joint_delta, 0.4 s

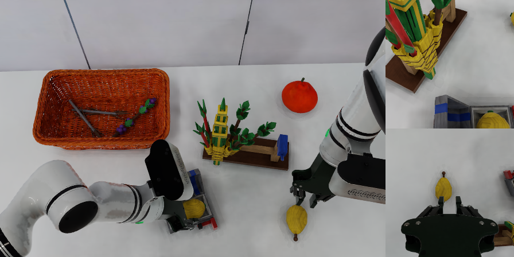R joints 104 93 -77 61 46 62 -20, 323 -219 126, -20 11 -97, 19 98 8, 18. L joints -32 -110 -54 -83 136 -57 -338, 335 1 50, 23 -45 -86, -94 -32 -8, 50. Camera 110 -6 764, 50 -1 -87, -2 -100 0

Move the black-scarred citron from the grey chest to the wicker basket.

R500500500500500500500499 L501495503514501511507458
